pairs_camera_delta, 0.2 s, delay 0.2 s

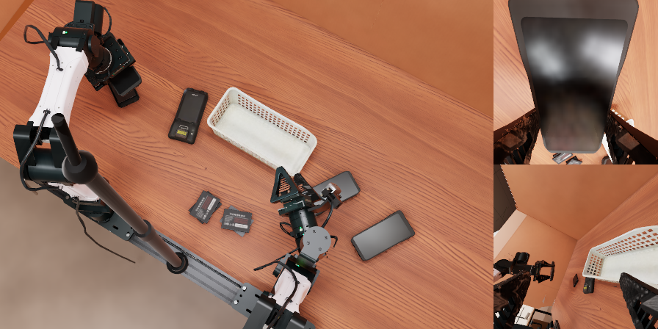R 98 26 1242, -25 -92 30, 46 16 88, 96. L -310 -228 1327, 18 6 98, 80 -59 -11, 70. Camera 1394, 0 -28 -96

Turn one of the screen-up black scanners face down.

R: position x=-30 y=-25 z=+1 rotation rx=-5.1 ry=-19.4 rz=-10.6 | L: position x=+58 y=+39 z=-21 rotation rx=+9.0 ry=+18.1 rz=-7.6 grip=-21
